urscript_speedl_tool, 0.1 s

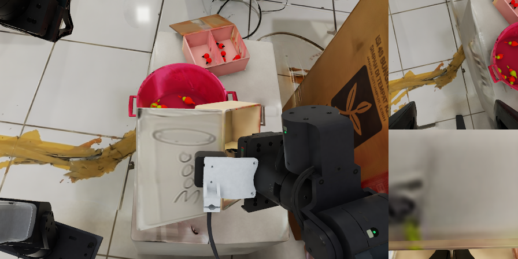R 107 487 181, -37 74 55, -5 -61 79, 2. L -179 406 351, 16 90 41, 95 -2 -31, 66. Camera 1049, 9 91 41, 100 -10 0

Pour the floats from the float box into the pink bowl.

speedl(in_tool([-0.002, -0.119, 0.110, 0.76, -0.69, -0.57]), a=5) # right
rq_move(255) # right
speedl(in_tool([0.000, 0.000, 0.000, 0.00, 0.00, 0.00]), a=5) # left
rq_move(86) # left
